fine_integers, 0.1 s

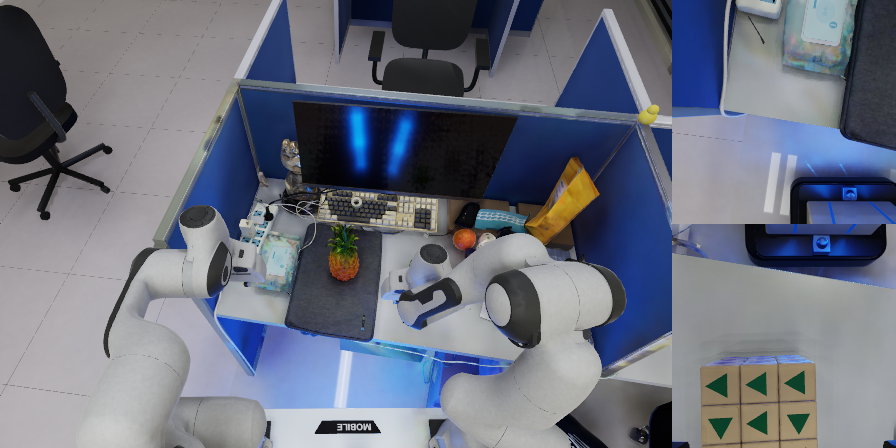R 382 -197 88, -1 7 -100, 3 100 7, 78. L 328 300 340, -1 2 -100, -3 -100 -2, 78. Camera -140 17 1261, 57 1 -82, -1 -100 -2
38225,-19660,8810,-502,-31251,-1109,7800,32827,30027,33981,-31261,405,124,7786

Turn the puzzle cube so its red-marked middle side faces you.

36487,-21096,13124,-223,-31380,-32,7766,32823,30027,33977,-31261,405,126,7800
